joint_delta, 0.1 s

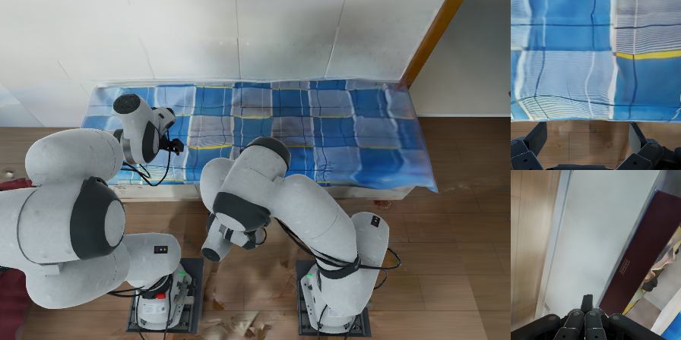R joints 63 44 2 -133 -92 122 53, 334 4 47, 78 -31 -55, 63 33 71, 0. L joints 6 -19 -3 -161 -3 152 4, 412 299 298, 18 0 -98, 0 -100 0, 89. Camera -163 -43 1238, 48 1 -88, 2 -100 -1

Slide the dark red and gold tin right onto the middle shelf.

R496465514473519515481540 L500500500500500500500499
